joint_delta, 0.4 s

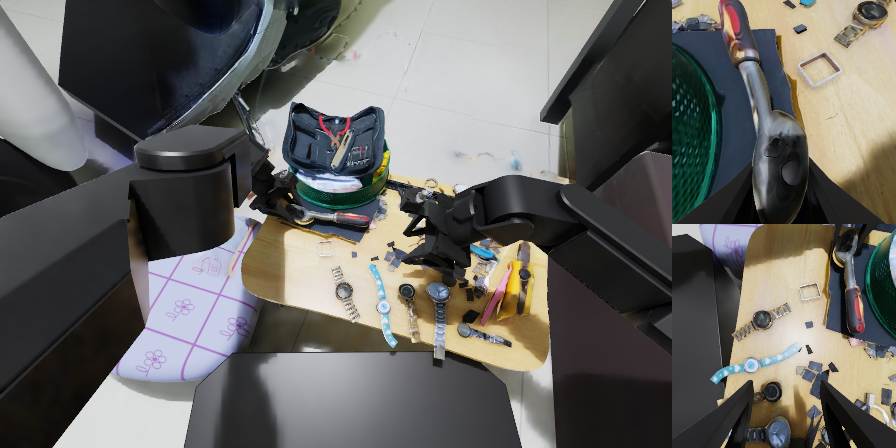R joints -22 38 42 -103 -48 39 62, 441 -97 160, 8 57 -82, 98 -17 -2, 50. L joints 56 0 -95 -1 -38 -47 79, 592 122 23, -31 -62 -72, -89 46 -1, 36. Torso joints 256. Base. Camera 218 27 614, 51 0 -86, -1 -100 0

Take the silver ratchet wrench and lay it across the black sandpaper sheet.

R492502499491488494511501 L494499501503503500494464 T503 B500500500
